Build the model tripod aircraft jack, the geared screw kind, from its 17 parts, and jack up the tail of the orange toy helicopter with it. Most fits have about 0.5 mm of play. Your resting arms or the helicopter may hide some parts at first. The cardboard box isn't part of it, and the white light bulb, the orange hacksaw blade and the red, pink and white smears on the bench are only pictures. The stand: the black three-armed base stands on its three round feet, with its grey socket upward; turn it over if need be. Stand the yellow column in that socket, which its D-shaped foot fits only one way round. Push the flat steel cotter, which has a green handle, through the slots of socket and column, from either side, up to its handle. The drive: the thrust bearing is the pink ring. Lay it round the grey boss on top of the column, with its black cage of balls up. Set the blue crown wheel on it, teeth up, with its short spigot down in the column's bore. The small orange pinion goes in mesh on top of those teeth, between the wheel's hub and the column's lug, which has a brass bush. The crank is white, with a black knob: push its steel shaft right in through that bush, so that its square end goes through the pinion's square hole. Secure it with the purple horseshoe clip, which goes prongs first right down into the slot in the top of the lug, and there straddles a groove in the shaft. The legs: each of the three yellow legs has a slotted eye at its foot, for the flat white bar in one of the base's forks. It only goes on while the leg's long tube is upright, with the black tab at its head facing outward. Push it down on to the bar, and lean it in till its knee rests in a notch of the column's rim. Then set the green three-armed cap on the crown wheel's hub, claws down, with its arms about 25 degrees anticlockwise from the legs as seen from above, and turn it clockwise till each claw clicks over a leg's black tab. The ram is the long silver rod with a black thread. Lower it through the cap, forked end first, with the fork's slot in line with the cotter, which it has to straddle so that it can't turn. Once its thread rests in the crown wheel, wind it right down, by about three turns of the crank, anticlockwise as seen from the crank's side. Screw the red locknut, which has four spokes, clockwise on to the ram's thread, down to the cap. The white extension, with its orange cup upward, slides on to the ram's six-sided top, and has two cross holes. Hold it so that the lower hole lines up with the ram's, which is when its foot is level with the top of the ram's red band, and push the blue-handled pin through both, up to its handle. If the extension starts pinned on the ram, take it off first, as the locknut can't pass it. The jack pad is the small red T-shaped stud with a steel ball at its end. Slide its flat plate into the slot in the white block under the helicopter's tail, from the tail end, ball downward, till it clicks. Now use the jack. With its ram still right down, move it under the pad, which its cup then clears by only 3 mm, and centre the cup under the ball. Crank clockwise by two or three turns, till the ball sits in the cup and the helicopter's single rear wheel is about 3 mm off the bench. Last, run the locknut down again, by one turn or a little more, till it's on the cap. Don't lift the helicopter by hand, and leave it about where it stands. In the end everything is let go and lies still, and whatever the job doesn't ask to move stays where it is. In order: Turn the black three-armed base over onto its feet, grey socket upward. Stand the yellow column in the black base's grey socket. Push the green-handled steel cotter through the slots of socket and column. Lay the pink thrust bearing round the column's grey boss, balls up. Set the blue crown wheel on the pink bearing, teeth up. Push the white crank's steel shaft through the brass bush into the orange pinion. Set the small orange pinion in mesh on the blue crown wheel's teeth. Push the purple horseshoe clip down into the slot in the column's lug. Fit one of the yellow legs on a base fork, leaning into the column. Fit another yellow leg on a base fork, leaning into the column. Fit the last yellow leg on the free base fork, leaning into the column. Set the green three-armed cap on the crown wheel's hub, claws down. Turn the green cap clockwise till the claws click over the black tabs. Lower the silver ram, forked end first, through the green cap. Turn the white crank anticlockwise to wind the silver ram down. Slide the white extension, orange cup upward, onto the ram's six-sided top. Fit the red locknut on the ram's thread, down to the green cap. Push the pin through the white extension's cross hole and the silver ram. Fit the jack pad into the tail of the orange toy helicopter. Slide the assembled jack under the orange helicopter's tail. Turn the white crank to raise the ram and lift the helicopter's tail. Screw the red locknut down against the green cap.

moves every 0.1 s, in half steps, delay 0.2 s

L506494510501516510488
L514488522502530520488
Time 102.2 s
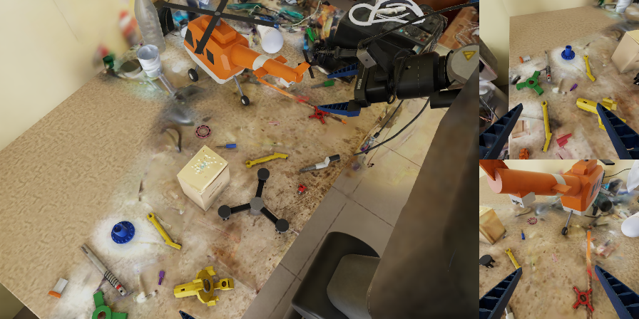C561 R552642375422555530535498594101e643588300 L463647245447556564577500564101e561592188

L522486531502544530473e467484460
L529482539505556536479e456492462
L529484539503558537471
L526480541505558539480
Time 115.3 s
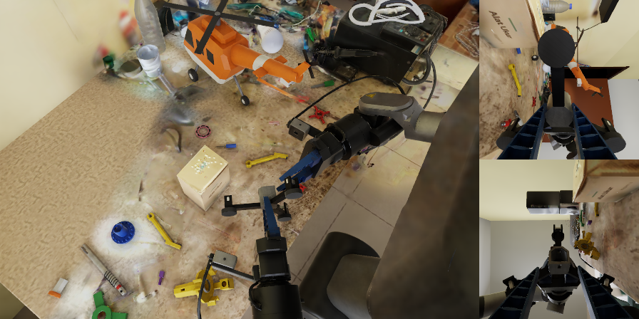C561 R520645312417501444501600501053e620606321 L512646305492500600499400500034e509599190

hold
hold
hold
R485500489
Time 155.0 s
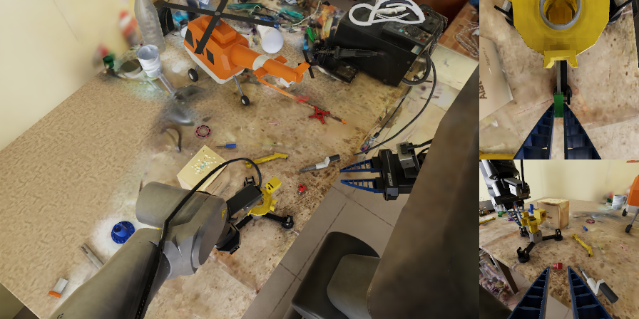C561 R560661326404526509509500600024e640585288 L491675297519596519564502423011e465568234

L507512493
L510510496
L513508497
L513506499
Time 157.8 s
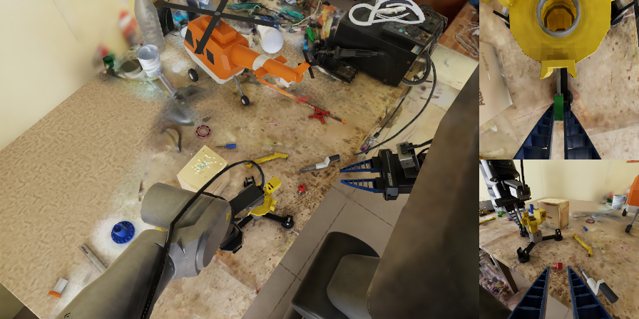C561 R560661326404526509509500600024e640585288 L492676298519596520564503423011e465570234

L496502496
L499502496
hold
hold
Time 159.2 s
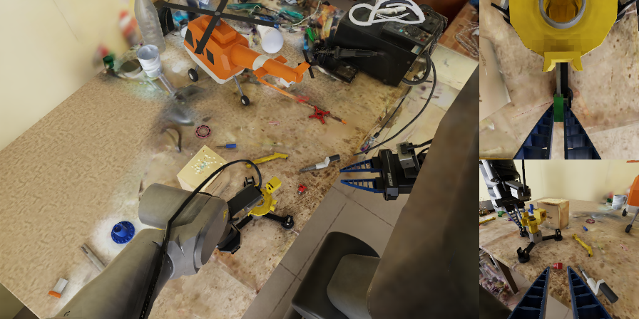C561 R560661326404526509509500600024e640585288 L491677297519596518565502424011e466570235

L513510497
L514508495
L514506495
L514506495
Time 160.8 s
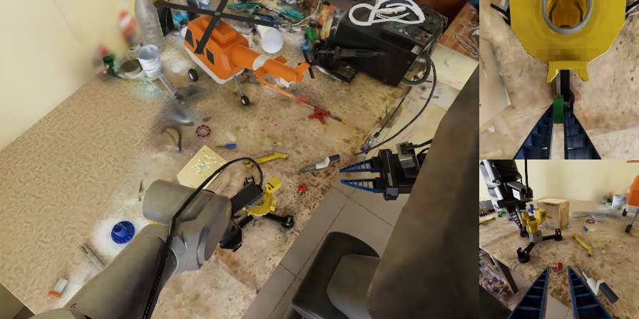C561 R560661326404526509509500600024e640585288 L492677298518597517565501424011e466570236

L516504497
L516504497
L514504495
L514504495
L514504495
L514504495
L514504495
L514504495
L514504495
L512504495
L509504495
L505504493
L505504493
L502502493497498500500
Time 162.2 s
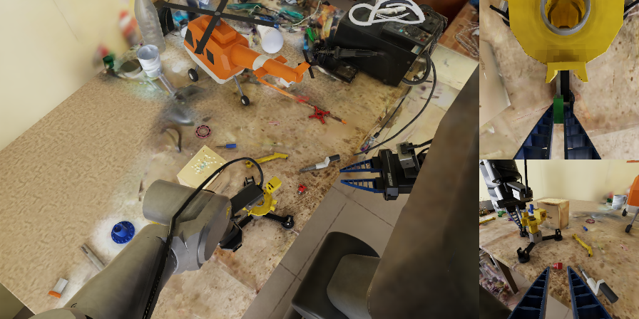C561 R560661326404526509509500600024e640585288 L492677298519597517565501424011e466570236

L499502493
L495502491
L493502493
L496502496
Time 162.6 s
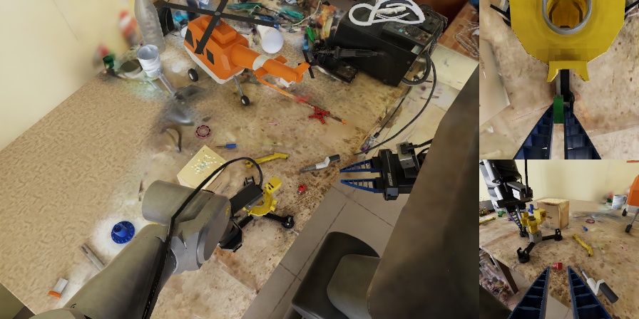C561 R560661326404526509509500600024e640585288 L492677298519597517565501424011e466570236

L497502497
L497502497
L497502497
L497502497
L497502497
L497502497
L497502497
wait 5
L497492497
L496482496
L481476485497500505500
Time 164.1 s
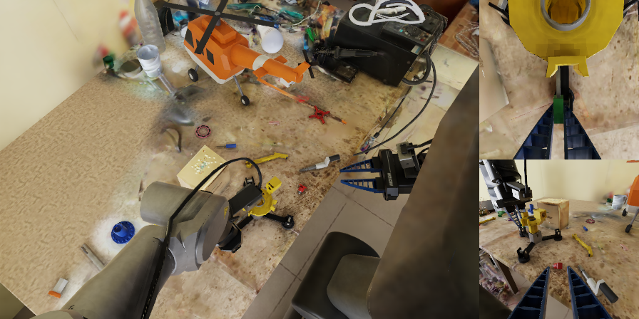C561 R560661326404526509509500600024e640585288 L492677297519597517565500424011e466570236

L466474480494500511500
L445492466488500519500
L436508458483500523500
L439522458483500520500
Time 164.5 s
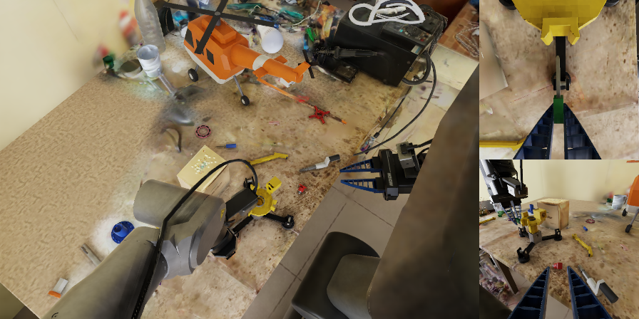C561 R560661326404526509509500600024e640585288 L486674292513598511566499425011e465567235

L444528467488502519500e507518502
L460530476492502512500e508524501
L478530485495500507500
L489520499
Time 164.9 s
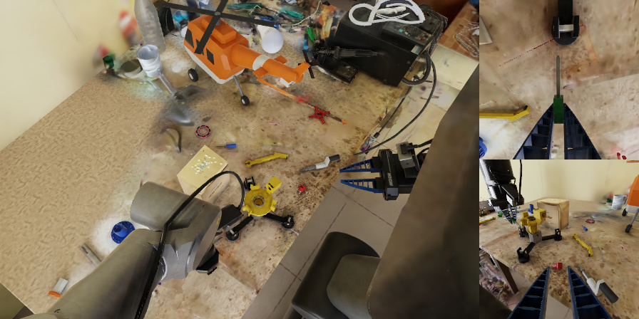C561 R560661326404526509509500600024e640585288 L475678283500600500566500425011e465567235

L498512504
L501504507503500500514
L501500507500500500505
L502500509
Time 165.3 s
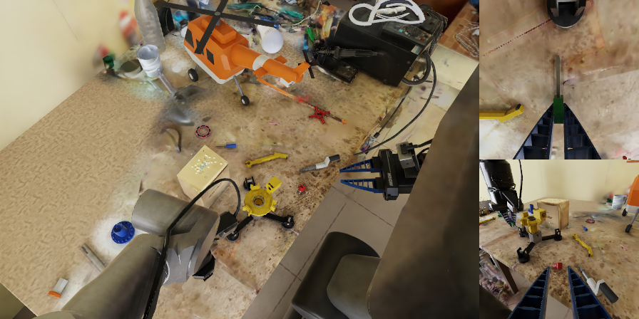C561 R560661326404526509509500600024e640585288 L472683280497600497566500425013e466570236

L502498509
L501498510
L499498508
L501496507
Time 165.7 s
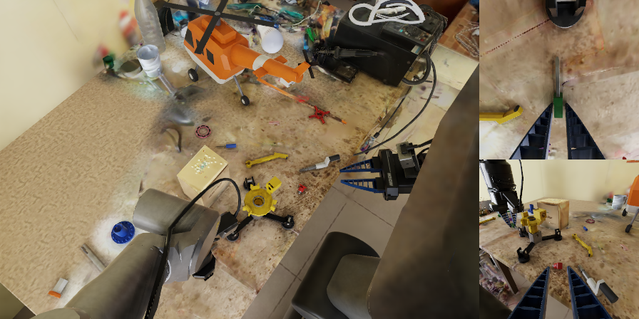C561 R560661326404526509509500600024e640585288 L472683280497600496566499425016e466570235

L502496509513502488500
L504498510523502477500
L498498504530496468500
L502498509536496460500
L496498504535494461500
L495498507523494474500
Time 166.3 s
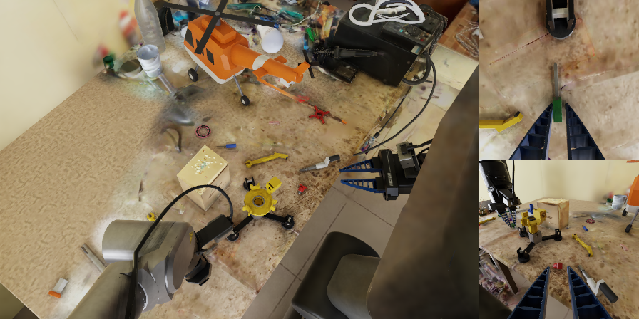C561 R560661326404526509509500600024e640585288 L474683281516598513564499423016e465570227

L494498508526492472500
L501494513535496461500
L498498507540494454500
L498498510533492462500
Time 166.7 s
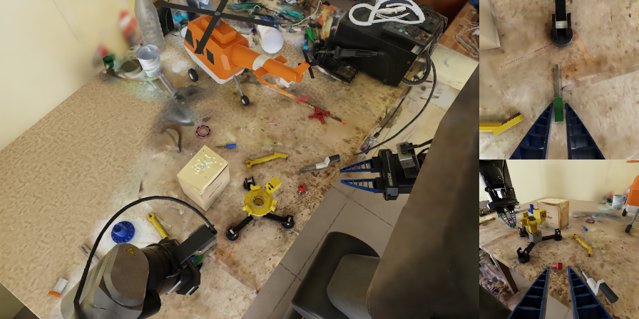C561 R560661326404526509509500600024e640585288 L474683282538587531564500423016e469576219

L498500513524492473500
L496500511512496487500
L496498511
L494494511
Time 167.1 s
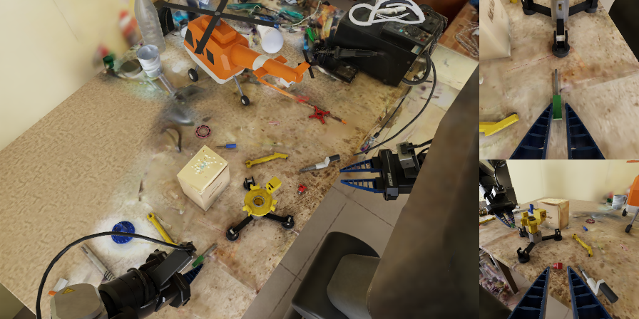C561 R560661326404526509509500600024e640585288 L475683281556568547565499424016e476588225

L497496508
L495496507
L495496507
L495498507
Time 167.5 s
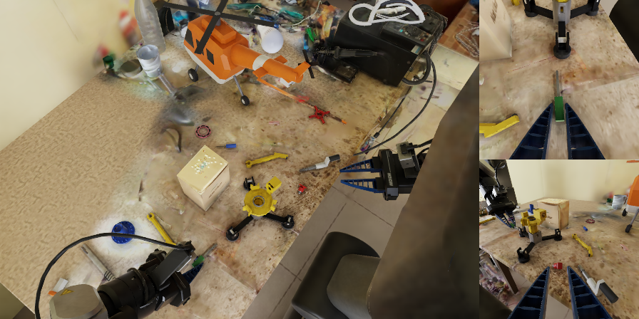C561 R560661326404526509509500600024e640585288 L475683282557567548566499425016e477589228

L495498507
L495498507
L497496508
L498496510
